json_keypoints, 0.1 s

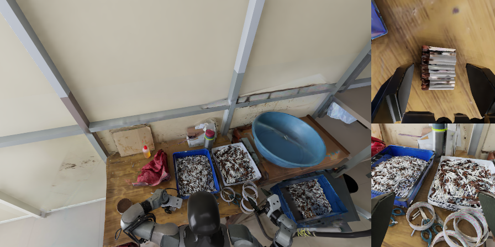R 171 -273 230, 87 42 -25, 43 -90 -4, 82. L 186 149 19, -9 -30 -95, -97 26 1, 56. Camera -126 78 1079, 67 -2 -74, -3 -100 0
{"right": {"points": [66.7, -323.3, 259.4, 149.7, -226.7, 231.5, 193.0, -318.8, 227.6]}, "left": {"points": [197.1, 184.7, 133.2, 150.0, 158.3, 19.6, 222.9, 138.7, 19.1]}}

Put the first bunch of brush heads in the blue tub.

{"right": {"points": [66.7, -323.1, 259.4, 149.7, -226.6, 231.5, 193.0, -318.6, 227.7]}, "left": {"points": [197.2, 182.8, 130.5, 168.3, 152.6, 16.3, 206.6, 142.2, 16.2]}}
